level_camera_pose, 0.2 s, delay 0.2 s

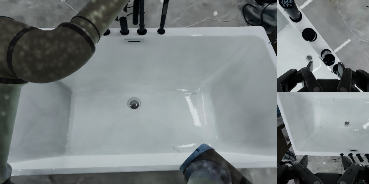R 374 331 315, 1 88 48, -100 2 -3, 88. L -75 623 732, 8 100 1, 60 -6 80, 66. Camera 1309, 1 89 45, 100 -1 0
R593583329501588548400502497088 L481656433508600501560494580066

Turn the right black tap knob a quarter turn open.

L483659437505600495571500570066
